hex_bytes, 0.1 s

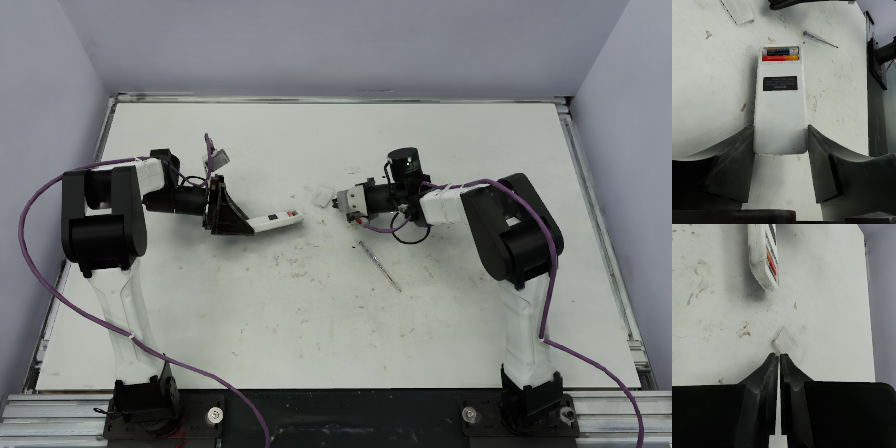R 3 899 590, -92 37 11, -15 -60 79, 0. L -182 888 533, 95 30 7, 26 -65 -72, 54. Camera 939, 0 86 51, 100 0 0

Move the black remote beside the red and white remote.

81B7F880580D81A7F8FF67BB84A7C185081495EDC1
